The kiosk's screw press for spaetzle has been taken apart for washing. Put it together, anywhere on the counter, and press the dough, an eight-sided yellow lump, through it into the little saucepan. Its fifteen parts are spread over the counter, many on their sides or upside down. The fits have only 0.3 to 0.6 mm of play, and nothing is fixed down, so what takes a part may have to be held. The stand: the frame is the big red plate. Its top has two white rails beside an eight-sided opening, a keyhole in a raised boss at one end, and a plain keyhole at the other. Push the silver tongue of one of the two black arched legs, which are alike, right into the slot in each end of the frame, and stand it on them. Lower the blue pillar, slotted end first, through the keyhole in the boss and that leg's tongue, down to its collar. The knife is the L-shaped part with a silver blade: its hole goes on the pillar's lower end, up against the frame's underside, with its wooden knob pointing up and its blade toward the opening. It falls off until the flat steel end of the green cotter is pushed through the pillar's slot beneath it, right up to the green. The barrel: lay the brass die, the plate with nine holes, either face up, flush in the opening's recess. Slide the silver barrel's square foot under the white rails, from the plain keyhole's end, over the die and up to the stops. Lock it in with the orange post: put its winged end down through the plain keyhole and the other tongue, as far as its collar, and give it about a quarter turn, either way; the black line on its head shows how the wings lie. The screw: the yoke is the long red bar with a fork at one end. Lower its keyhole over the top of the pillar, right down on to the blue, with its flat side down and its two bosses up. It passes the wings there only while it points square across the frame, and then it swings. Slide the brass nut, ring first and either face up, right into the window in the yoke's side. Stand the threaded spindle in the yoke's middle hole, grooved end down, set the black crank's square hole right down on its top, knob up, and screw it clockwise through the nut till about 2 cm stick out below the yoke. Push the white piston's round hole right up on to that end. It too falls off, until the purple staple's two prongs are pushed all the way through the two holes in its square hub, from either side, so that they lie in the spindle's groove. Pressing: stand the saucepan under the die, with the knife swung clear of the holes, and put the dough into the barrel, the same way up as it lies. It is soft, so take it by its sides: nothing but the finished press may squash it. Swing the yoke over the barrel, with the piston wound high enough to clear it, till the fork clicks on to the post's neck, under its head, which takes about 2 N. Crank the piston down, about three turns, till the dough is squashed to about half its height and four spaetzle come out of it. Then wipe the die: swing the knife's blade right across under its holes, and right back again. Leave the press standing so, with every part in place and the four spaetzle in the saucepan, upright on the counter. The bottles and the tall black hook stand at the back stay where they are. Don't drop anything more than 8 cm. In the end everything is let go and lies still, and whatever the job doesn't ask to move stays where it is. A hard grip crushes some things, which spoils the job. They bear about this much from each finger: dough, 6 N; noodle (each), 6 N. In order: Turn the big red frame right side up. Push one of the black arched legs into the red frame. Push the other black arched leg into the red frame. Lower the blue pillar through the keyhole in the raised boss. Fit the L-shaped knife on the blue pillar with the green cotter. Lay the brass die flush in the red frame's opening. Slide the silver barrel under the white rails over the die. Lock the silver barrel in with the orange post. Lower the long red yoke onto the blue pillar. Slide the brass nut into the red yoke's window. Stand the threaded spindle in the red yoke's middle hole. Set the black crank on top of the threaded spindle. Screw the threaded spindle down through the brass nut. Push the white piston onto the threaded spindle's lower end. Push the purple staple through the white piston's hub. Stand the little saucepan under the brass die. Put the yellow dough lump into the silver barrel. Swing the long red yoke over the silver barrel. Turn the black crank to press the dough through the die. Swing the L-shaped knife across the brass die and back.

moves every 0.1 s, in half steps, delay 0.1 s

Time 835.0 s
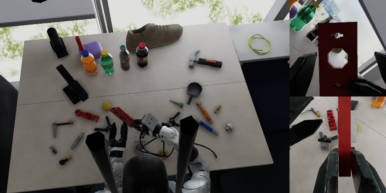C563 R485734338419535546548496588014e553732288 L472726335508482598560423481074e463741245

R529526520589492462490
R528524522591490463490
R532528524591490461490
R534528525593492459490
